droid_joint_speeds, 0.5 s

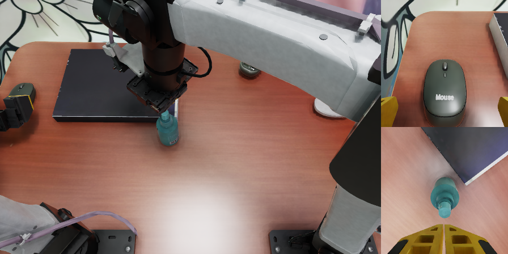R joints 51 109 100 -73 0 0, 244 74 159, 9 11 -99, 78 -62 0, 0. L joints 53 97 38 11 44 35, 309 452 68, 85 -2 -53, -2 -100 2, 90. Camera -29 18 581, 46 1 -89, 0 -100 -1

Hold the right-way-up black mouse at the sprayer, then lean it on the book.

[0.00, -0.02, -0.07, 0.04, 0.00, 0.00, 1.00, -0.05, 0.25, 0.00, 0.28, -0.04, -0.05, 0.05]
